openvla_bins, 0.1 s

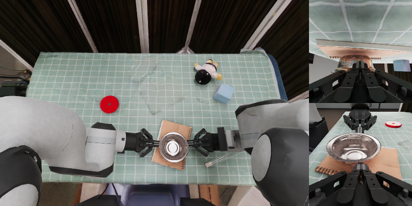R 162 185 767, -91 15 39, 1 -93 37, 2. L 9 185 760, 90 17 40, 1 -93 37, 1. Camera 826, 0 -37 -93

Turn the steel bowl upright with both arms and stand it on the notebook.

128 128 128 128 128 128 0 128 128 128 128 128 128 0
